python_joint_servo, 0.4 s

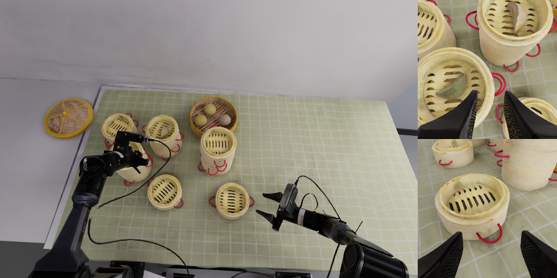R joints -20 99 -26 -97 -63 25, 264 -179 74, 34 82 -45, 92 -39 -1, 60. L joints 1 83 -68 -9 48 15, 377 288 194, 51 -8 -85, -16 -99 0, 28. Camera 76 19 926, 46 2 -89, 7 -100 1
right.servo_j([-0.343, 1.724, -0.461, -1.687, -1.103, 0.433])
right.gripper.move(0.060)
left.servo_j([0.014, 1.448, -1.191, -0.152, 0.831, 0.267])
left.gripper.move(0.028)

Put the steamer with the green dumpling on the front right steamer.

right.servo_j([-0.325, 1.771, -0.454, -1.642, -1.103, 0.366])
right.gripper.move(0.062)
left.servo_j([0.010, 1.456, -1.191, -0.145, 0.816, 0.255])
